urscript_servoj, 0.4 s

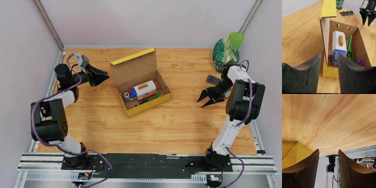R joints -15 115 83 -74 -19 49, 298 -297 64, -18 38 -91, -91 -41 1, 38. L joints 9 93 46 46 73 -12, 383 203 201, 45 -89 0, -87 -43 24, 29. Camera -162 10 956, 50 2 -87, 1 -100 -1
servoj([-0.2538, 2.0004, 1.4501, -1.2938, -0.3391, 0.8553]) # right
rq_move(145) # right
servoj([0.1637, 1.6287, 0.7981, 0.8048, 1.2750, -0.2105]) # left
rq_move(171) # left

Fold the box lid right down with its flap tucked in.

rq_move(147) # right
servoj([0.1569, 1.7325, 0.8189, 0.8873, 1.2944, -0.2632]) # left
rq_move(168) # left
